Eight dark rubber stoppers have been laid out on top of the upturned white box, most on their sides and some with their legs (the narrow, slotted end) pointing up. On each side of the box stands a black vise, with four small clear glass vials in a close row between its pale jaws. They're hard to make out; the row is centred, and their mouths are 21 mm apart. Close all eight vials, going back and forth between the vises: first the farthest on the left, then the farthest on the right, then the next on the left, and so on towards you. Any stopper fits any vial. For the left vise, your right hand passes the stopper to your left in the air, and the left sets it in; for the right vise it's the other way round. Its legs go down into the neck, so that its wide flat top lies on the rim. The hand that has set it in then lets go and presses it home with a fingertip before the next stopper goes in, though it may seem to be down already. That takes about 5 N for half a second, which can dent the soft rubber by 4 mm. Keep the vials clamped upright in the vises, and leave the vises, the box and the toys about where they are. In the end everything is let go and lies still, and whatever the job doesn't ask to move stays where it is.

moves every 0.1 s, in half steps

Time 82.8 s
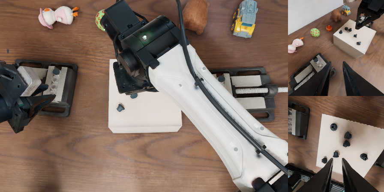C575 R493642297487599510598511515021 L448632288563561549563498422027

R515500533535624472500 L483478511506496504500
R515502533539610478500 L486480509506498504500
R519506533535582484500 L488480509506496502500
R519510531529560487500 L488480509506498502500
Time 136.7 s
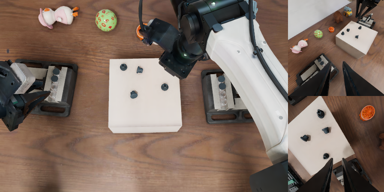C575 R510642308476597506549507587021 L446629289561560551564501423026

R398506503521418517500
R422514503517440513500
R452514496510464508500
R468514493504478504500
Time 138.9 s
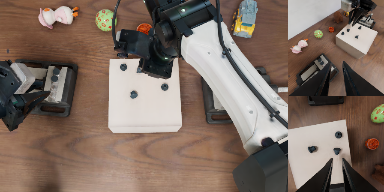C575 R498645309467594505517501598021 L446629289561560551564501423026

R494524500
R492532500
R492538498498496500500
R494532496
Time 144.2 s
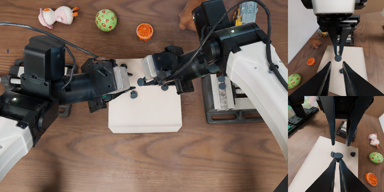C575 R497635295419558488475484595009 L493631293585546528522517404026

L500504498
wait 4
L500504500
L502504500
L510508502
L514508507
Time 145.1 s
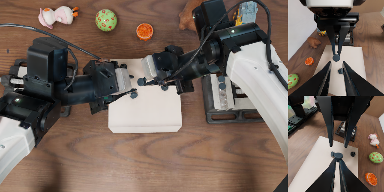C575 R497635295419558488475484595009 L494633292585546527521516404026

L518510509
L518508511
L514506509
L510502508
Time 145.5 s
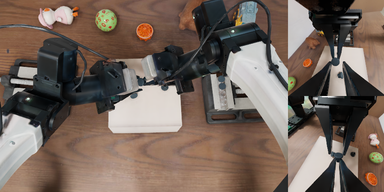C575 R497635295419558488475484595009 L497634293585546526521516404026

L504500508
L502498508
L500496506
L500494506
L500494506
L500494506
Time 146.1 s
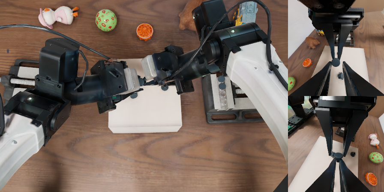C575 R497635295419558488475484595009 L497635293584547527522516404026

L500494504
L500496504
L500496502
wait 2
L500498502502500500495
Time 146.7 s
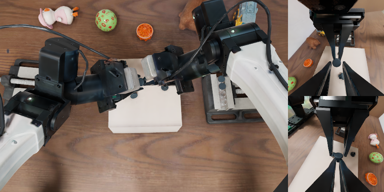C575 R497635295419558488475484595009 L497635293584546527522516404025

L500498502502500500495
L500498500500500500494
L500498500500500500494
L500498500500500500494
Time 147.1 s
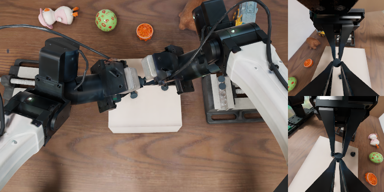C575 R497635295419558488475484596009 L497635293584546527522517404017

L500498500500500500494
L500498500500500500494
L500498500500500500495
L500498500500500500495
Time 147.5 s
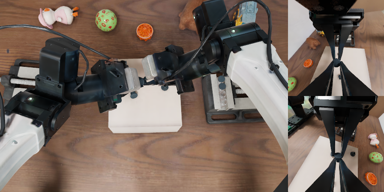C575 R497635295419558488475484596009 L497635293584546527522517404015

L500498500500500500495
L500498500500500500507
hold
hold
hold
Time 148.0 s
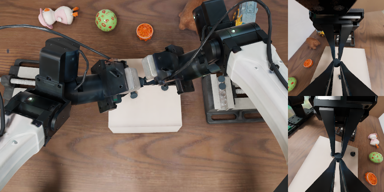C575 R497635295419558488475484596009 L497635293584546527522517404015

R500500500500500500514
R500500500500500500514
R500500500500500500508
hold
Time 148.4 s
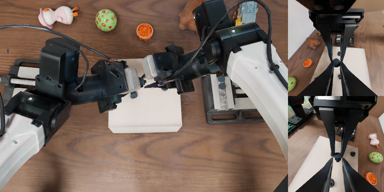C575 R497635295419558488475484596022 L497635293584546527522516404015

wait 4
R504500500 L498496500
R508502500 L496494500
R530500503500506500500 L480490499496492502500
R552500504498512498500 L464486498494486504500
R582494500496530498500 L430488509482464509500
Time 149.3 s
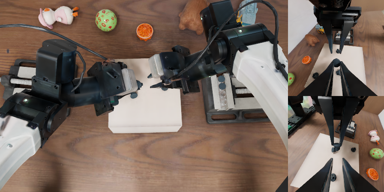C575 R503637295420559490479488597022 L494635292582550528525511404015

R600482494496544496500 L405498518471446517500
R623468487492562496506 L377510529459424524500
R637466484486576497506 L358514540453408530500
R645470482480586499500 L344512549454396534500
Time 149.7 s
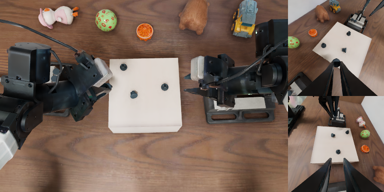C575 R524632293422560516512490599027 L475639292560571537559492419015

R647474480478590501500 L336514551454390536500
R631480484478582505500 L336518547458390538500
R617486485480574507500 L340528545460394538500
R583492490486556507500 L360548536467410533500
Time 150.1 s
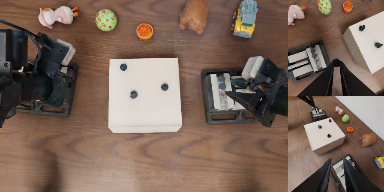C575 R546628291434562543553498585027 L452642297524589539592491463015

R558496493490540506500 L377560531475426529500
R530498497492524504500 L411564518485450521500
R518500501496514502500 L437562513493470514500
R510500500498508500500 L464548508498484508500
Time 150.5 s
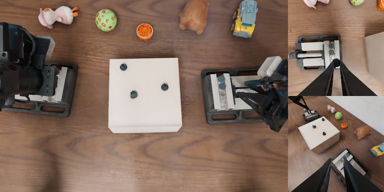C575 R550628290438562548563502578027 L440650302507592537599498486015

R508500500 L476550491492490506500
R506498502 L485544487492494504500
R506498502 L486534489494496504500
R504498500 L488532489492496504500
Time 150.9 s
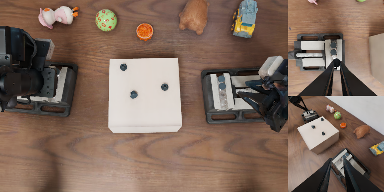C575 R551628290439563549564502577027 L439653302505593537599499488015

L488528489494496502500
L488528491494496502500
L488526491494496502500
L488524491494496502500
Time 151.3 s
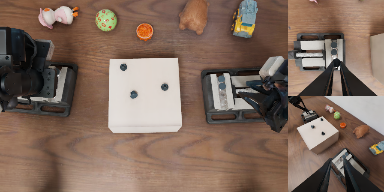C575 R551628290440563549565502576027 L439654301505593536599499489015

L490520492494496502500
L494512494
L498506498
hold
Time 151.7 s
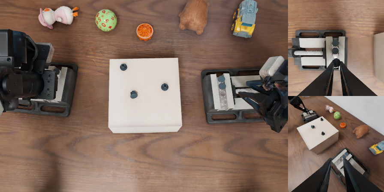C575 R551628290440563549565502576027 L438656301504594534600500490015

hold
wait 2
L500504500
L498508500
L498514498
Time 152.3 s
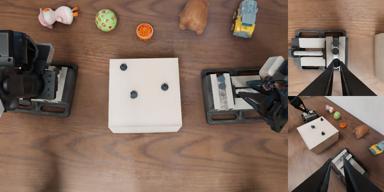C575 R551628290440563549565502576027 L438657301504594534600500490015

L498518498
L498516498
L498510498
L500504500
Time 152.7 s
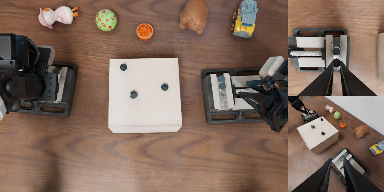C575 R551628290440563549565502576027 L437659300503594534600500491015

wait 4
L500500500
L500502500
L500504500
L500508500
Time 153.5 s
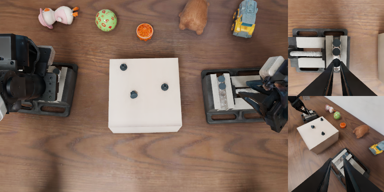C575 R551628290440563549565502576027 L437660301503594534600500491015

L500508500
L500510498
L500506498
L500506498
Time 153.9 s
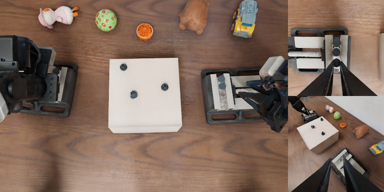C575 R551628290440563549565502576027 L437661300503594534600500491015

hold
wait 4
L500502500
L500504500
L502504500
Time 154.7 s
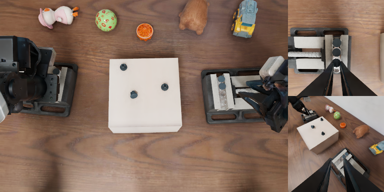C575 R551628290440563549565502576027 L437662300503594534600500491015

L500502500500500500514
L500500500500500500513
L502500500500500500506
hold
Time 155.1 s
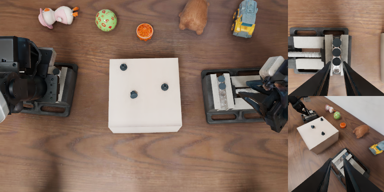C575 R551628290440563550565502576027 L437662300503594534600500491028

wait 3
L502498500
L500492500498500500500
L500484500494500500500
L502482502482500503500
L503474518476500505500
L504470534472502507500
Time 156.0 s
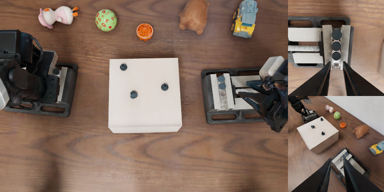C575 R551628290440563550565502576027 L437662297503599517600499491028

L504474534470502507500
L505478530478502507500
L503480528488500505500
L501478524
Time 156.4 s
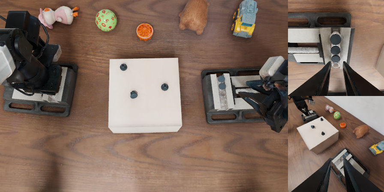C575 R551628290440563550565502576027 L438662299501600501599499490028

L501480522
L501480518
L501482516
L501482516
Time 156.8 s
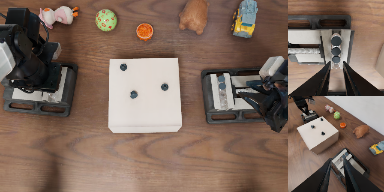C575 R551628290440563550565502576027 L437661300500600501600500490028

L501486514
L502492508
L500496504
hold
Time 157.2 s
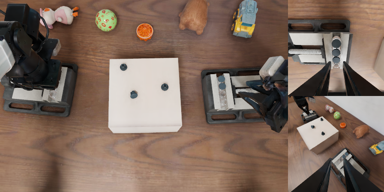C575 R551628290440563550565502576027 L438659301500600503600501491028

hold
L500502498500502500473
L502502498500502500472
L502506498500502500493
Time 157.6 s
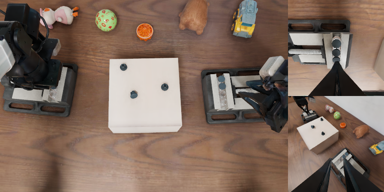C575 R551628290440563550565502576027 L438659301500600502600501491000

L502508496
L500514492
L500520490
L501526488
L501530478
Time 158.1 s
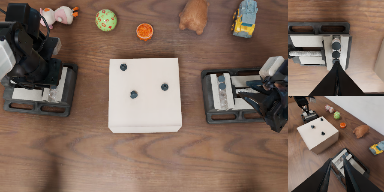C575 R551628290440563550565502576027 L438660302500600504600501490000

L501534472494500500500
L499528474494500500500
L499524476
L499526476
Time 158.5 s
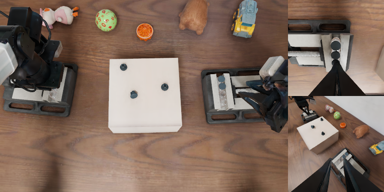C575 R551628290440563550565502576027 L438662301500600504600501490000

L499526474
L499526474494500500500
L499526474492500500500
L499526476492500500500
